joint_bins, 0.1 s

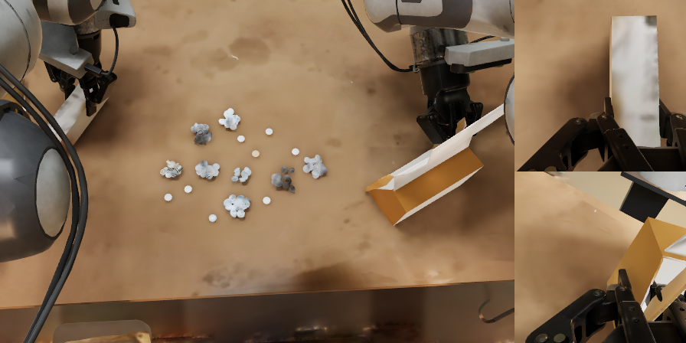R joints -1 52 0 -83 -6 74 -27, 435 -349 55, -88 -8 -47, -25 92 31, 17. L joints -8 51 2 -76 10 105 23, 639 284 38, -34 24 -91, 59 81 0, 41. Camera 120 37 851, 39 -6 -92, -14 -99 0

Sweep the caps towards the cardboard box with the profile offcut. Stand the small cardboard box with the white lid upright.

127 123 129 121 129 134 126 48 128 128 128 131 126 124 124 4
